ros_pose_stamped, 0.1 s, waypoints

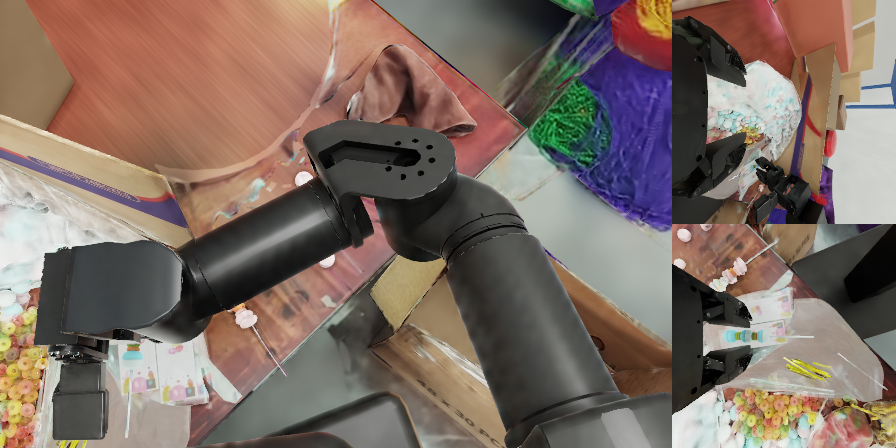R 320 104 33, 0 0 -100, 32 95 0, 34. L 273 439 269, 75 -33 -58, -40 -92 0, 82. Camera 147 -47 863, 26 -19 -95, -35 -93 9
right_pose: {position: {x: 0.3205, y: 0.1037, z: 0.0325}, orientation: {x: -0.163, y: -0.987, z: 0.002, w: 0.000}}
right_gripper: {position: 0.0342}
left_pose: {position: {x: 0.2729, y: 0.4387, z: 0.2695}, orientation: {x: 0.870, y: -0.181, z: 0.448, w: 0.095}}
left_gripper: {position: 0.0824}

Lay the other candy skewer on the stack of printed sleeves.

right_pose: {position: {x: 0.3201, y: 0.1042, z: 0.0327}, orientation: {x: -0.165, y: -0.986, z: 0.002, w: 0.001}}
right_gripper: {position: 0.0388}
